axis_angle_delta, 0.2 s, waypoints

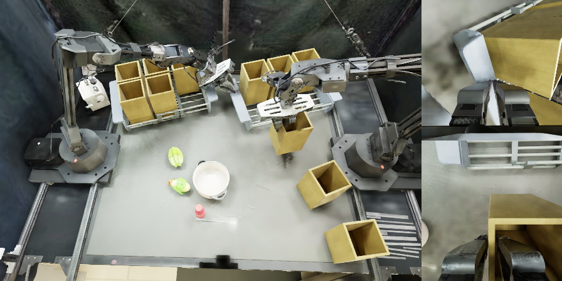R 44 -166 160, 0 -2 -100, 25 -97 2, 6. L 247 -34 93, -4 -73 -68, -6 -68 73, 0. Camera -380 9 831, 49 4 -87, 4 -100 -3

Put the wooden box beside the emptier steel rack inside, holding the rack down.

right position: 0.4 0.1 8.0; rotation: 1.00 -0.07 0.04 1.4; gripper: 0.0
left position: -0.3 0.9 -1.9; rotation: 0.95 0.20 -0.25 2.6; gripper: 0.2
